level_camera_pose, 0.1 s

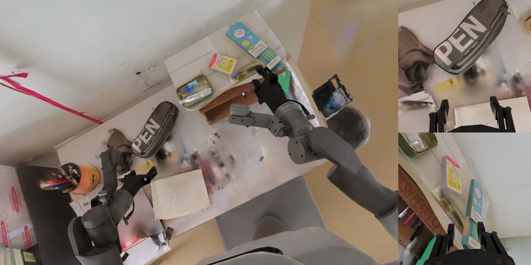R -7 679 304, -40 35 84, 27 -83 48, 37. L -376 767 61, -2 83 55, 99 -8 15, 67. Camera 883, -24 95 22, 97 24 0
R498670326460535584527417548037 L406692265498583555599492515067

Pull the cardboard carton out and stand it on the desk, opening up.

R496674323455530584520412542032 L414697264494584554598495518066
